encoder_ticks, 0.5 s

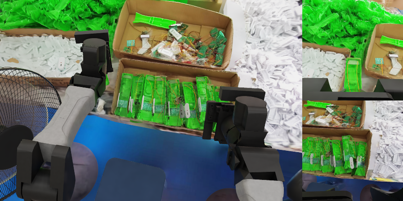R joints 0 72 71 -41 1 0, 335 -203 230, 74 -2 -67, -1 -100 1, 74. L joints -7 117 94 -5 -14 -7, 580 172 165, 88 15 -45, 17 -99 0, 25. Camera 49 -12 891, 47 1 -88, 5 -100 2
2046,2869,2860,1577,2056,2046,74,1974,3376,3120,1988,1884,1964,25

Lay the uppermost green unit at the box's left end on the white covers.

2046,2869,2860,1577,2056,2046,74,2043,3463,3273,1883,1839,1928,17
